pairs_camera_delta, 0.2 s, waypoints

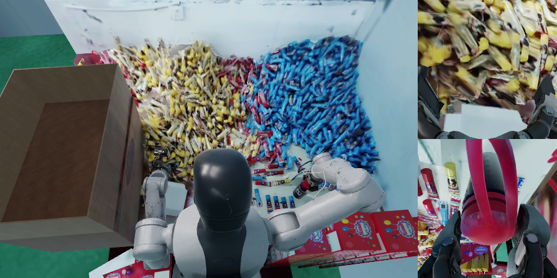R 524 249 1270, 0 52 85, 27 82 -51, 65. L -226 123 1326, 8 -38 92, 100 6 -6, 121. Camera 1410, -1 -52 -85

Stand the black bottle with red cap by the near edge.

R: position x=+27 y=+19 z=-14 rotation rx=+0.0 ry=-0.3 rz=-1.5 grip=-25
